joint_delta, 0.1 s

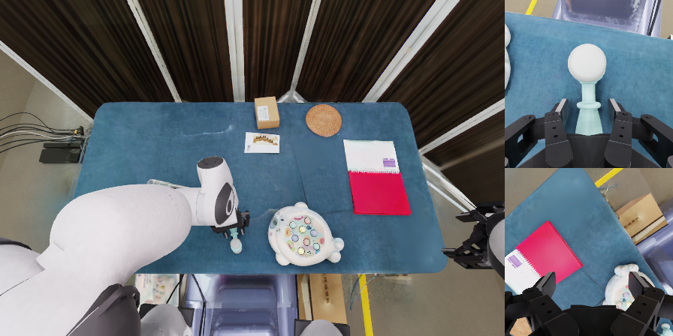R joints -18 -30 -14 -144 -6 116 48, 332 -463 332, 3 1 -100, -86 51 -2, 85. L joints -12 19 -9 -143 -25 136 119, 314 61 27, -46 -19 -87, -31 95 -4, 47. Camera 257 -3 867, 34 2 -94, 9 -100 1

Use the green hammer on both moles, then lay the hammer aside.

L501500499500499501501501
